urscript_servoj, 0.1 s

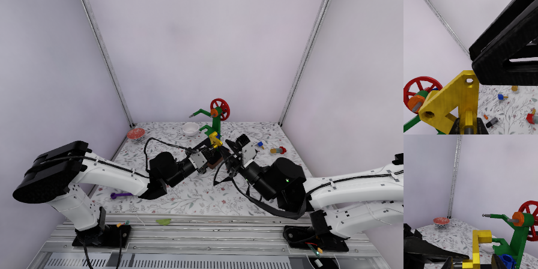R joints 80 72 34 50 38 -17, 176 -61 327, 76 62 19, 60 -78 16, 34. L joints -69 95 42 63 -16 39, 209 -24 283, 59 -79 19, -57 -57 -59, 14. Camera -176 4 666, 77 2 -64, 1 -100 -2
servoj([1.4017, 1.2517, 0.5963, 0.8757, 0.6578, -0.2924]) # right
rq_move(164) # right
servoj([-1.1969, 1.6633, 0.7373, 1.0961, -0.2757, 0.6826]) # left
rq_move(218) # left

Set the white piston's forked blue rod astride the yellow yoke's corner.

servoj([1.4302, 1.1132, 0.4726, 0.7412, 0.7127, -0.2234]) # right
rq_move(162) # right
rq_move(255) # left
